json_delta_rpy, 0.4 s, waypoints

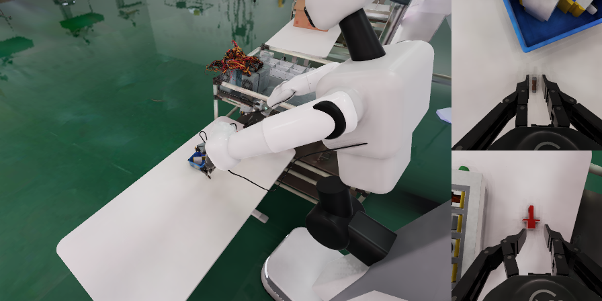R 585 -173 58, 52 9 -85, 43 -89 17, 29. L 489 219 32, 33 -5 -94, -14 -99 0, 19. Camera -136 689 997, 50 -49 -71, -69 -72 0

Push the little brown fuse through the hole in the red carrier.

{"right": {"grip": 0.29}, "left": {"position": {"x": 3.2, "y": 0.5, "z": -20.0}, "rotation": {"roll": 0.0, "pitch": -0.2, "yaw": 0.0}, "grip": 0.19}}
